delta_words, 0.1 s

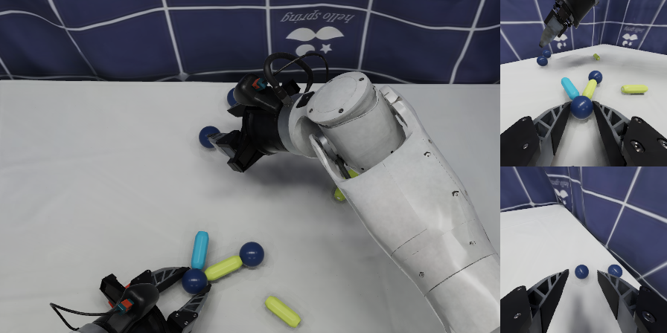R -32 740 469, -63 66 42, 52 -5 85, 47. L -78 797 255, 59 47 65, 74 0 -67, 34. Camera 815, 0 88 48, 100 0 0

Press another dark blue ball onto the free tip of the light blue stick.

R left 10 down 14 away 4 tipnear 1 cw 4 tipleft 2 open 1 L right 0 close 14
